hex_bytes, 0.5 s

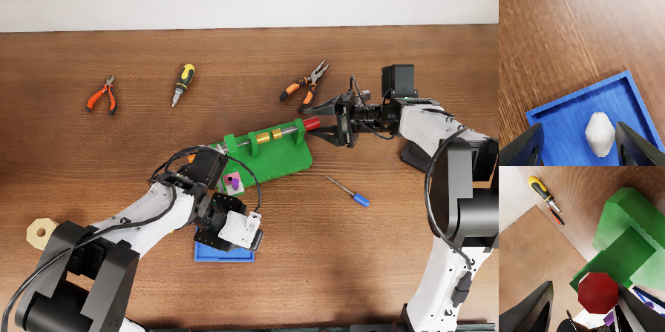R 130 791 407, -90 41 17, 21 72 -66, 43. L -25 847 176, 49 86 -14, -38 7 -92, 50. Camera 883, 0 93 36, 100 1 0

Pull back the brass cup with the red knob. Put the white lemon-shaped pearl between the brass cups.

8018058007F78047FB8988018028037F680380879A
